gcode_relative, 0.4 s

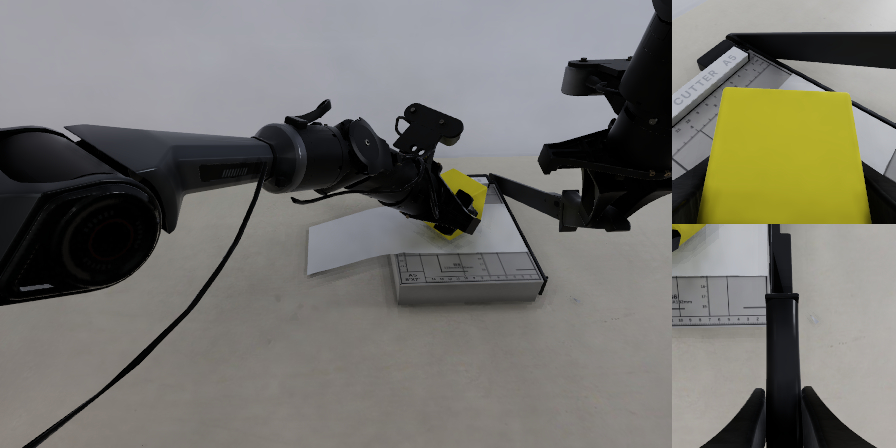R 344 -284 173, 16 0 -99, 0 -100 0, 19. L 474 -169 87, 45 -66 -60, -82 -57 1, 61. Camera -12 -17 454, 77 0 -63, -1 -100 -2

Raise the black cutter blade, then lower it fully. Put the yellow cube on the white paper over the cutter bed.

T1 G91 G1 X0.0 Y0.0 Z0.0 A0.0 B0.0 C0.0 S0.0
T2 G91 G1 X-0.3 Y-0.1 Z-4.0 A0.4 B-0.1 C-0.1 S84.0
